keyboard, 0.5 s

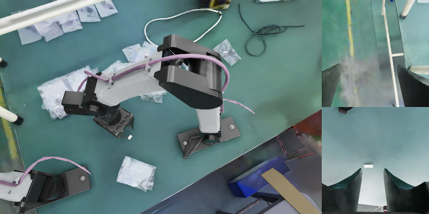R -109 679 192, 2 100 1, 57 -3 82, 34. L -667 389 180, -29 55 79, 94 2 34, 87. Camera 709, 1 92 38, 100 -1 0

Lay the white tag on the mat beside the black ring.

-
